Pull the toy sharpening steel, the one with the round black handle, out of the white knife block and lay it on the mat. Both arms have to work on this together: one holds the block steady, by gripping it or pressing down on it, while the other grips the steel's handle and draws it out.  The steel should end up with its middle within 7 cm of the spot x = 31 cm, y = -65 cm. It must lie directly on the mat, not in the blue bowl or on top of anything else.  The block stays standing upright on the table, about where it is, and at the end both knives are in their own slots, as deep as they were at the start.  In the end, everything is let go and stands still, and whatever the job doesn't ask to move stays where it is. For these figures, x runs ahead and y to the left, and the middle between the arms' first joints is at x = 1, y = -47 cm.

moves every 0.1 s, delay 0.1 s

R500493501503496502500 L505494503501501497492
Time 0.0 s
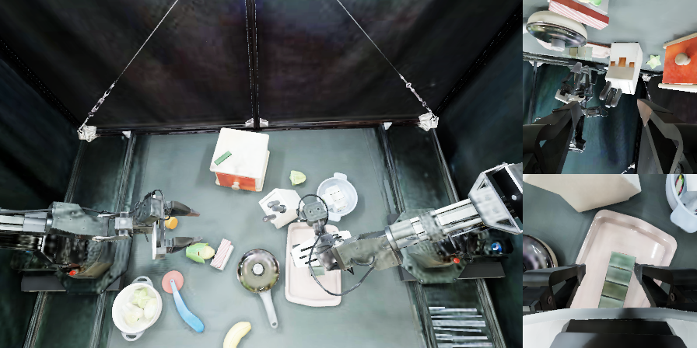C565 R535709288484595529404493471060 L462691299592537512484509598059

R499487501506493504500 L511489505502503495492
R497475503512487507492 L523482513502505493483
R496466505516483509492 L533476518503507491487
R495461508521480511488 L543475525503509492480
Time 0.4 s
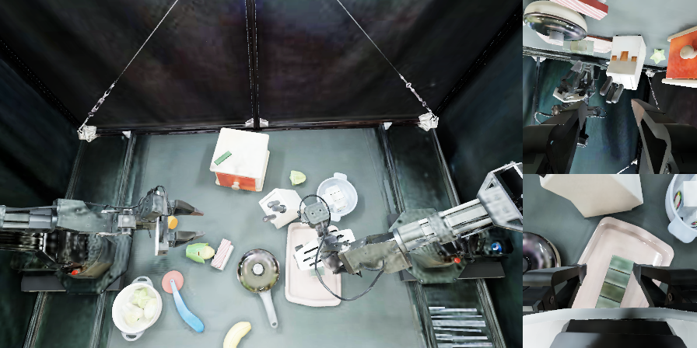C565 R534703289474590536409491458054 L467688302594532508488509599041

R494459511524479512492 L549476526503512493486
R493462514526479511488 L552480527502516495480
R493465515528479509491 L553484527502518497486
R492470517530480507488 L553488527504521499484
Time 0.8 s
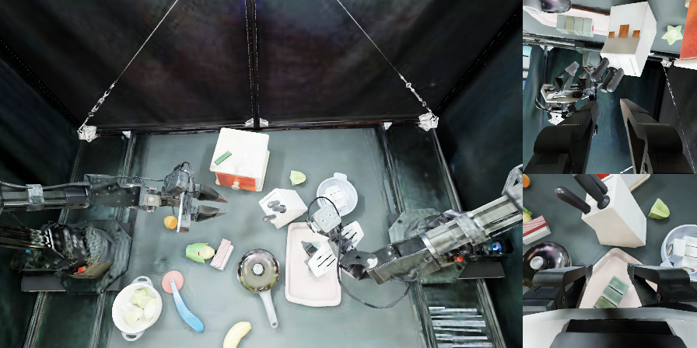C565 R532691294453572551424496435039 L484683312596527493505511599016

R491473517531481507491 L553490526505524500490
R490477518531482505490 L551492523508526503491
R489481518532482503494 L549494521510527505500
R488486517532483502500 L544497516513526507500
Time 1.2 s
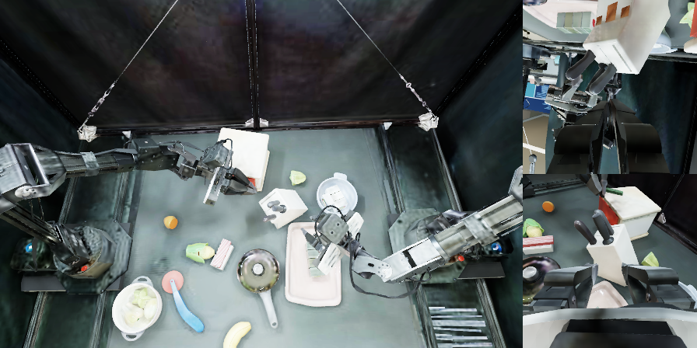C565 R528682300434543561442522421026 L504683320586535463537507592000

R488491517533484500500 L539498512515526508500
R489495514526487499500 L529496508514520506500
R492498511520490499500 L520494502512514504500
R495499507511495499500 L513490498508508501500
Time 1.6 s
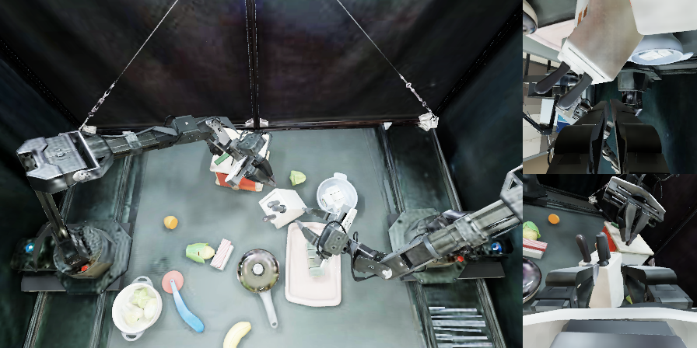C565 R524680303424526559455545423026 L513687324571549450556502583000

R498499505505498500500 L509488497505504499500
R500499504 L506486498503502497500
R500500504 L505485499502500496500
R500499503 L505484499501500496500
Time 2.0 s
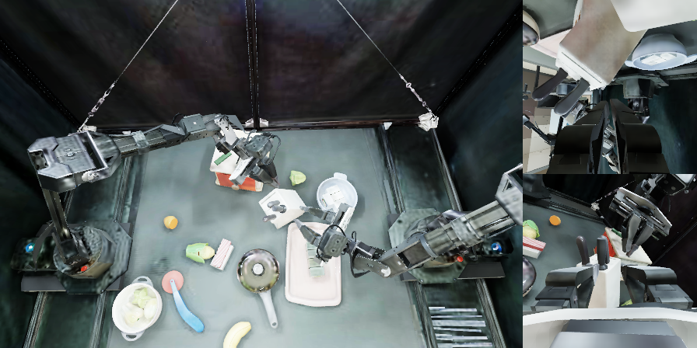C565 R524680303423524559457547423026 L513687324570551450558501582000

R500499503 L505484499501500496500
R500500503 L504486498501500497500
L503488498
L502490498
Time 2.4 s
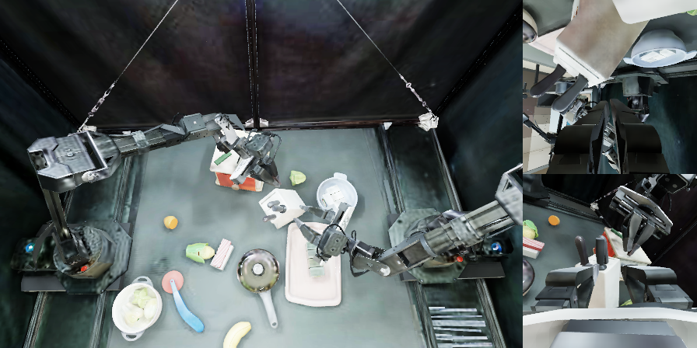C565 R524680304423524559456547424026 L514685323571550450558499581000

L501494500
L500497501
hold
hold
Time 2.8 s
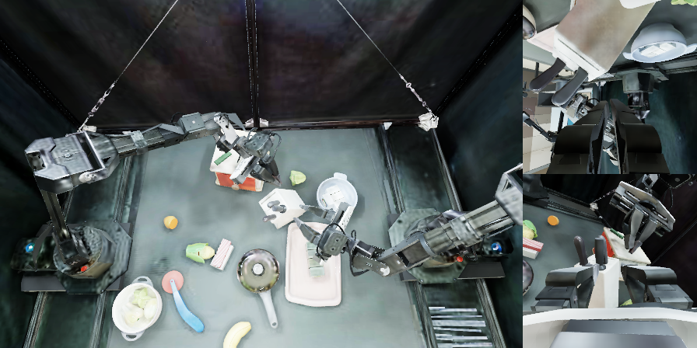C565 R524680304423524559456547424026 L515683323571550450558499581000

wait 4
R493502499 L502507496
R486505499 L504512492
R478505503 L502522490
R473504505 L498533489
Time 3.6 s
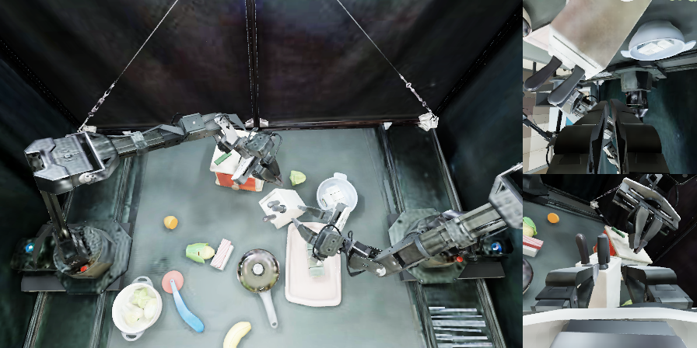C565 R521683304424525560456548424026 L516684322573549451557496582000

R474503508 L495536493
R477501509 L493536496498501503500
R481501509 L492533497498501503500
R483499508 L491531498499500503500
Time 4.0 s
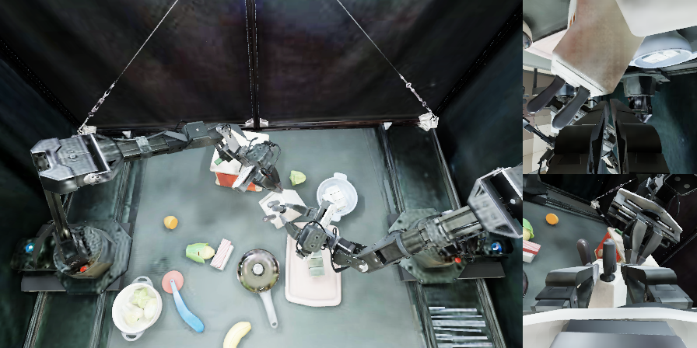C565 R514685308424525560456548424026 L516691320572548451558496581000

R487498505 L492527498499500503500
R489497502 L491528499499500504500
R492496500 L491528499499501505500
R495496499 L492528499499501506500
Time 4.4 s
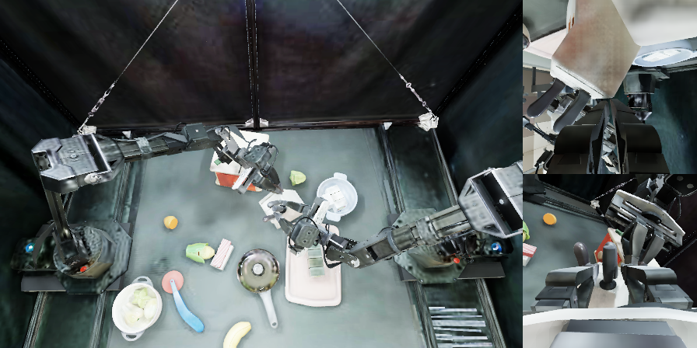C565 R511686309424525560456548424026 L516691320574546451557494582000

R496495499 L491528499499501506500
R496495499 L491527499499501506500
R497495500 L491528499499501506500
R498496500 L491527499499501506500
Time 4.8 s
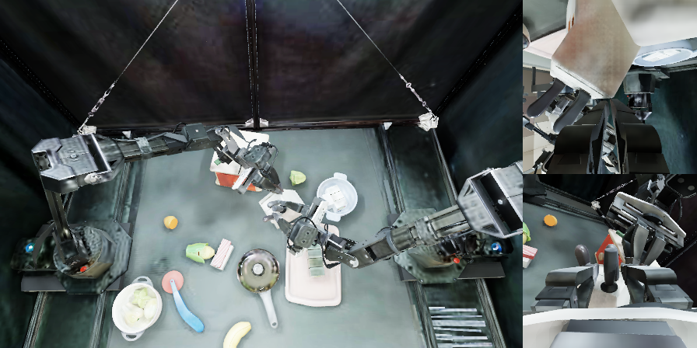C565 R510685309423525559456548424026 L516691320574546451557494582000

R499498500 L491528499499501506500
L491528499499501506500
L491527499499501506500
L491527499499501506500
L491528499499501506500
L491528499499501506500
L491527499499501506500
L491528499499501506500
L491528499499501506500
L491527499499501506500
L491528499499501506500
L491528499499501506500
R500500499500500500474 L491528499499501506500
R500500499500500500474 L491528499499501506500
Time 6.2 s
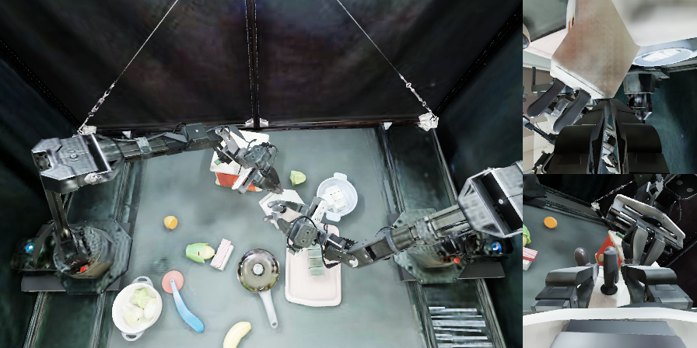C565 R510685309423524559456547424014 L516691320574546451557494582000

R500500500500500500487 L491528499499501506500
R500499500500500500487 L491527499499501506500
R500500500500500500487 L491528499499501506500
R497496498 L491527499499501506500
R495492497 L491527499499501506500
R491483494 L491527499499501506500
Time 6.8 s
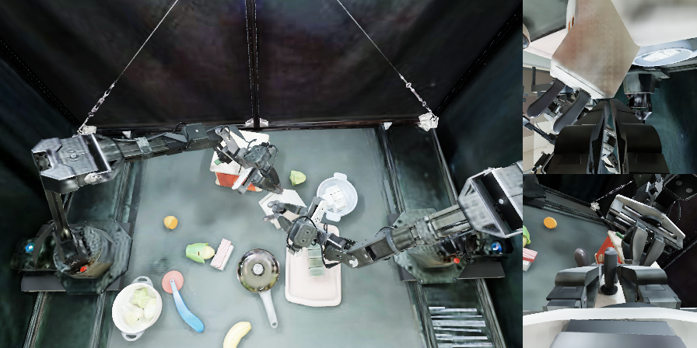C565 R510684309424524560456547424014 L516691320574546451557494582000

R487477491 L492527498499501506500
R483469488 L492527499500501506500
R480465486 L491527499500501506500
R481465486 L491528498500501506500
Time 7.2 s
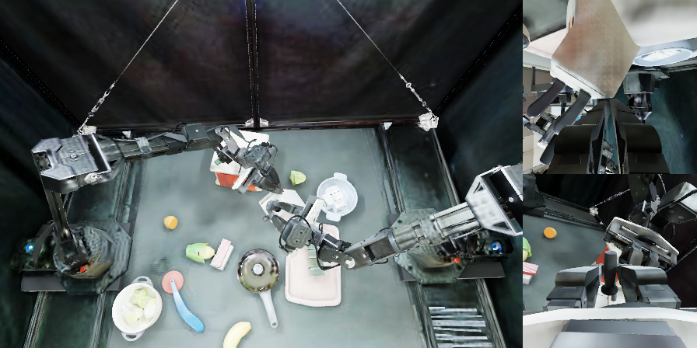C565 R504674307424524560455548425014 L516691320574546451557494582000

R482469487 L491528498500501506500
R486477489 L491528499499501506500
R489483491 L491527500499501506500
R494491493 L491527499499501506500
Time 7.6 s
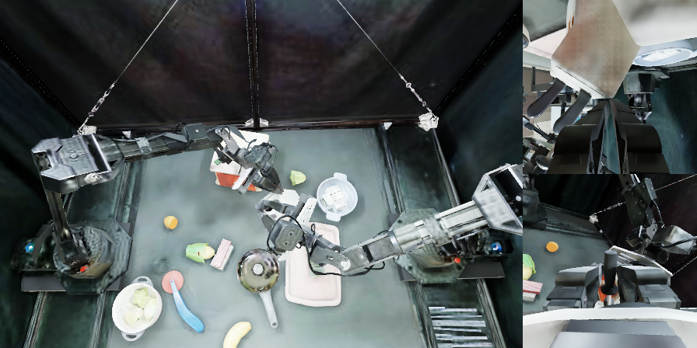C565 R500665304424524561455547425014 L516691320574546451557494582000

R496495494 L491527499499501506500
R498497494 L491527499499501506500
R498498494 L491527499499501506500
R498498494 L491527499499501506500
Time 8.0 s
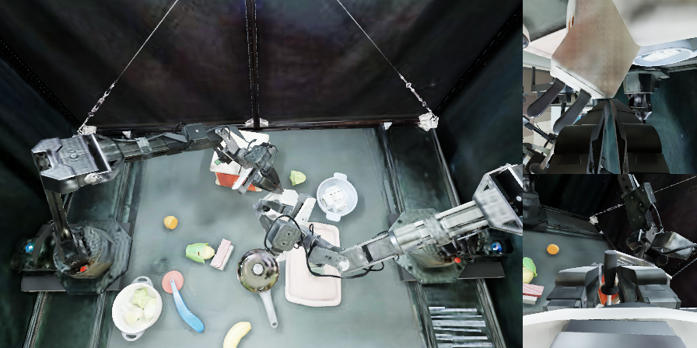C565 R499665304424525561455547424014 L516691320574546451557494582000

R497498495 L491527500499501506500
R499499497 L491527500499501506500
R499499498 L491527499499501506500
L491528499499501506500
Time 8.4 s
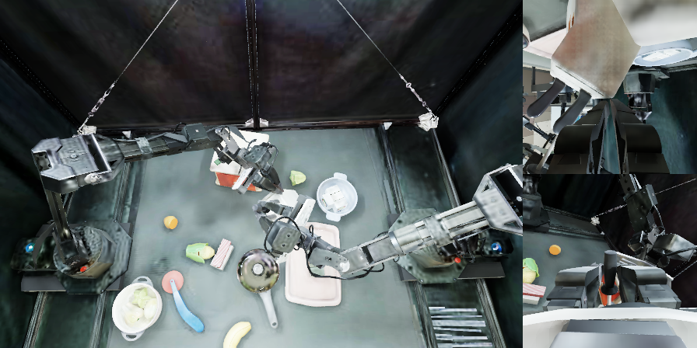C565 R499664303424525560455547424014 L516691320574546451557494582000

L491528499499501506500
L491527499500501506500
L491527499500501506500
L491527499499501506500
R510494499500499501490 L496510499499501506500
R519489497500498502490 L500493500500501506500
R538491504498501494490 L494481503500501505500
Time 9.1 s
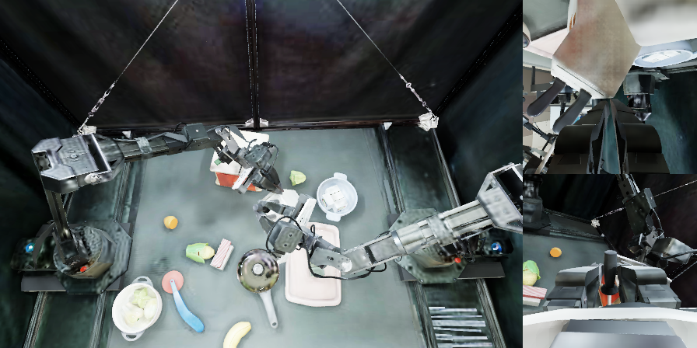C565 R503660302423524559456546423014 L515690321572549451557498582000

R552496513496505485490 L490468504
R558505533490511479490 L473465510
R559513547486515475490 L458469518
R554522563483520474490 L445482525
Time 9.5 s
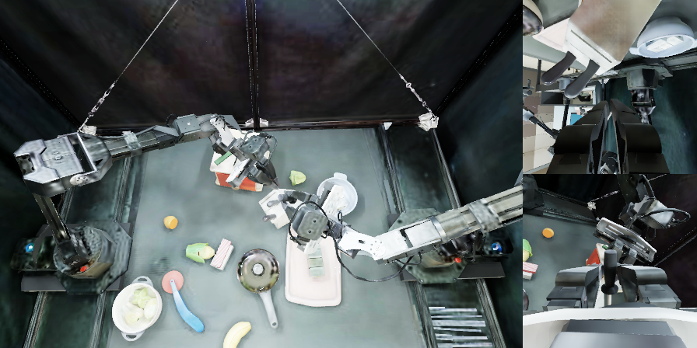C565 R521659314439548563460551424014 L507677323572549450559497581000

R546525567480521477490 L439493526
R535528568478520480490 L448501519
R528531570476520482490 L458504514
R521539568474517486490 L475508506
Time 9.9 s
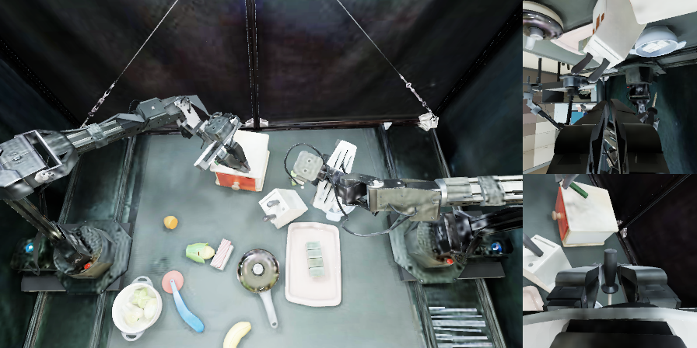C565 R533668339470575559456544421014 L491673329572549451558497582000

R517543566473514489490 L488508502
R512551562471509493490 L494510500
R508556558470506496490 L495509499
R504564550471504500490 L495509499
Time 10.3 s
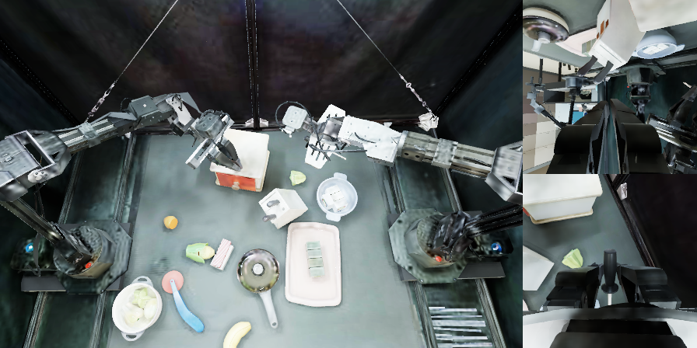C565 R536683359484592536454525415014 L489673330572549451558497582000

R503568544472503503490 L496508500
R501571532478504500490 L497507501
R501570525484506496490 L498505501
R500559513489504494490 L499505501
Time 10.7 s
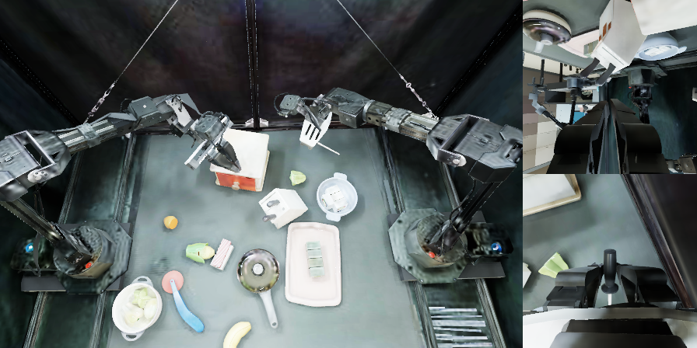C565 R537707372487599510451503413014 L489675329572549450558498581000

R500548506492502495490 L499504501
R501536504494501497490 L500504501
R502529502495501497490 L500502501
R502518503497502499490
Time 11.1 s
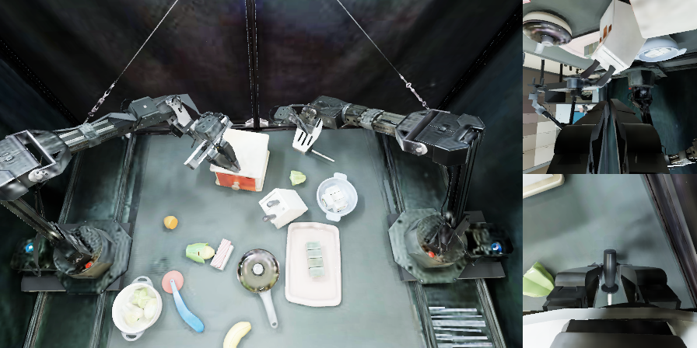C565 R536722373494600502451499413014 L488675329571549450558498581000

R503511503
R503507502499502500518
R503505503499502500518
R502503503499501500514
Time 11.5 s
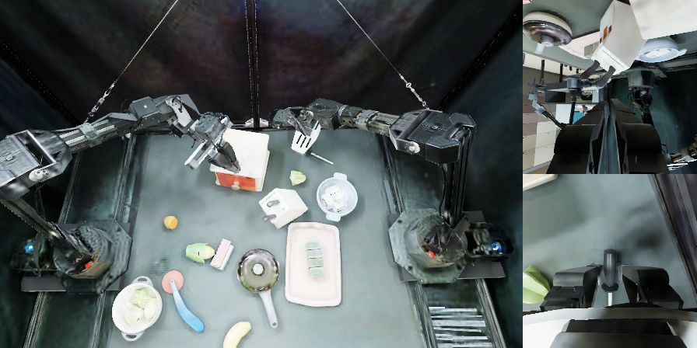C565 R536723373494600502451499413029 L488676329571549450558498581000

R502503503
R503503502
R503503502
R503502502
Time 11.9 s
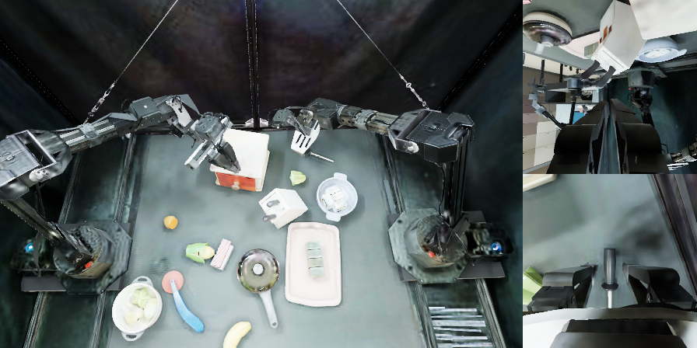C565 R536724373495600501450498413030 L488676329571549450558498581000

R502492501
R501481500
R499462500
R498444502
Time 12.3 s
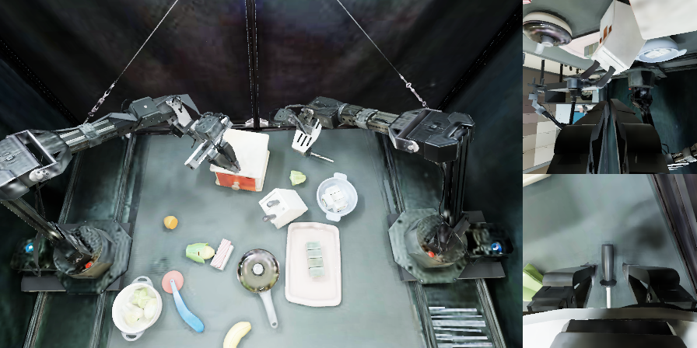C565 R537718373496600499450497414030 L488676329571549450558498581000

R498435502502500502500
R499434502
R499445501
R499455501
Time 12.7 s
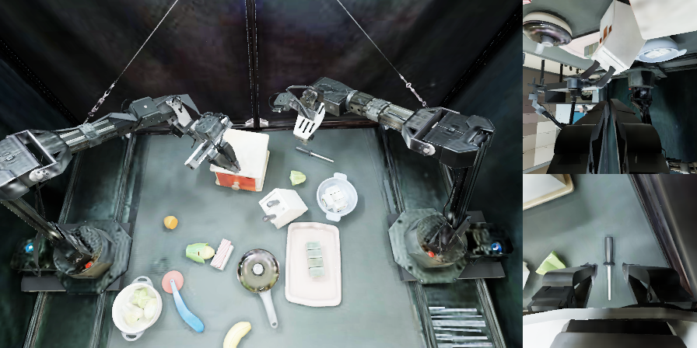C565 R537700373495600500450497413030 L488676329571549450558498581000

R500472501
R500483501
R500490501
R499490501
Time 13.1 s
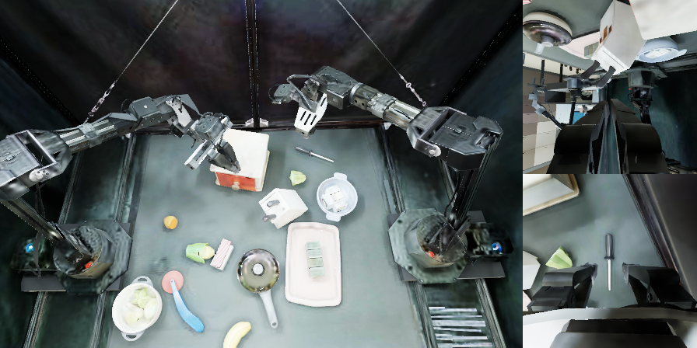C565 R537696373496600499450497413030 L488676329571549450558498581000

R499491501
R500492500
R500496500
R500498500
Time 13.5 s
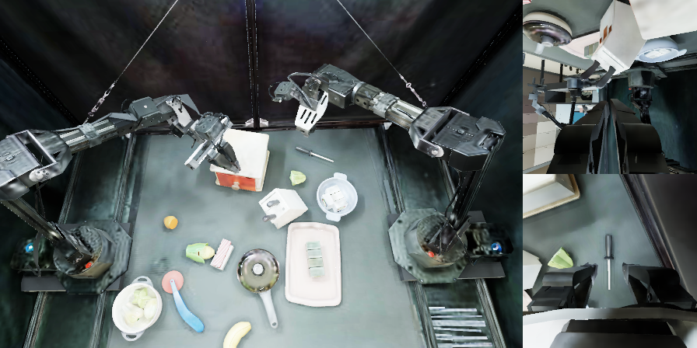C565 R536694374494600501450498413030 L488676329571549450558498581000

hold
hold
hold
hold
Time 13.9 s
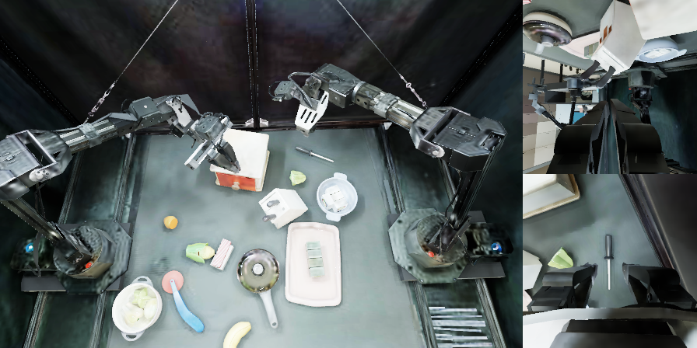C565 R536694374494600501450498413030 L488676329571549450558498581000

hold
hold
hold
hold
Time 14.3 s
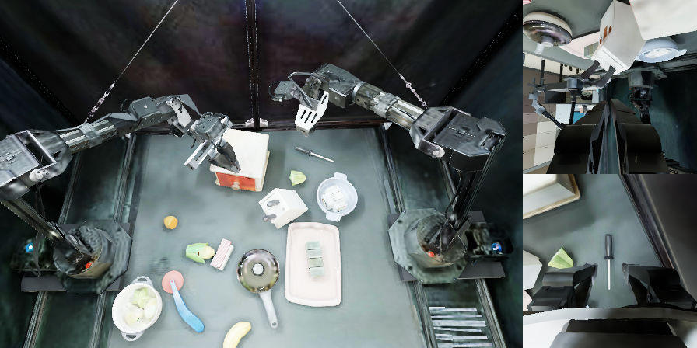C565 R536694374494600501450498414030 L488676329571549450558498581000

hold
hold
hold
hold
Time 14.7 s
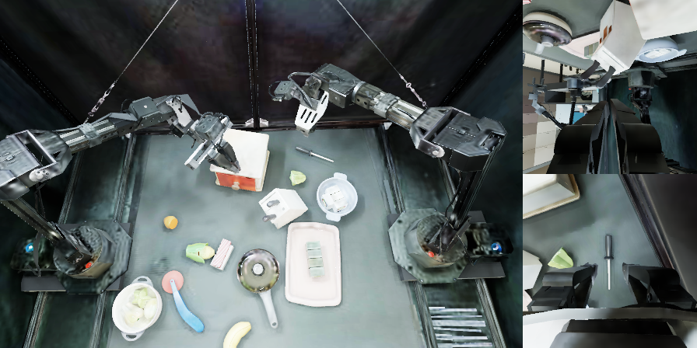C565 R536694374494600501450498414030 L488676329571549450558498581000

done
